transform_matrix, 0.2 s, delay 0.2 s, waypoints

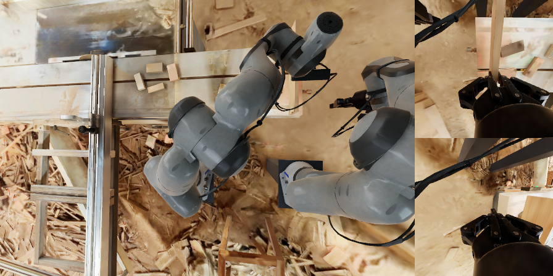R 331 -393 162, 0 47 -88, 0 88 47, 0. L 482 -217 239, 0 1 -100, 1 100 1, 18. Camera 152 6 1148, 3 18 -98, 1 -98 -18
right matrix: -1.000 -0.003 -0.004 0.331 -0.005 0.882 0.471 -0.393 0.002 0.471 -0.882 0.162; gripper: 0.000
left matrix: -1.000 0.010 0.000 0.482 0.010 1.000 0.008 -0.217 0.000 0.008 -1.000 0.239; gripper: 0.018

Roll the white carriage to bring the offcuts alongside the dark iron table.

right matrix: -1.000 0.005 0.009 0.330 0.008 0.884 0.467 -0.393 -0.006 0.467 -0.884 0.171; gripper: 0.040
left matrix: -1.000 0.009 0.002 0.482 0.009 1.000 0.008 -0.217 -0.002 0.008 -1.000 0.230; gripper: 0.000
